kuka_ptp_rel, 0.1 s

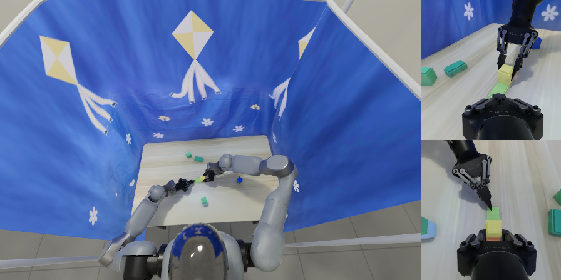R joints 24 65 -102 85 64 -12 -26, 455 -4 29, -1 50 -87, 100 2 0, 32. L joints 68 -52 -5 -98 -14 20 35, 446 57 21, 42 -71 -56, -87 -50 -1, 0. Camera 23 -25 1328, 49 -3 -87, -5 -100 0

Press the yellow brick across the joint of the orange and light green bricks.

R: GRIP(46.1)
L: PTP_REL {A1 -0.08, A2 -0.06, A3 0.05, A4 0.04, A5 0.03, A6 0.04, A7 -0.01}
